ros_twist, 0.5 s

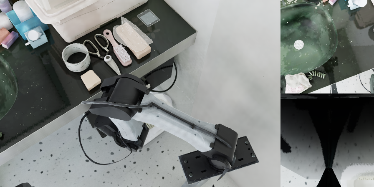R 313 41 71, 78 30 -55, 36 -93 0, 0. L 274 293 575, 49 1 -87, 0 -100 -1, 98. Camera -118 11 1023, 44 -13 -89, -28 -96 0

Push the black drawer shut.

right_twist: {linear: {x: -0.066, y: -0.023, z: 0.005}, angular: {x: -0.04, y: 0.10, z: 0.01}}
right_gripper: {position: 0.040}
left_twist: {linear: {x: 0.000, y: 0.000, z: 0.000}, angular: {x: 0.00, y: 0.00, z: 0.00}}
left_gripper: {position: 0.098}
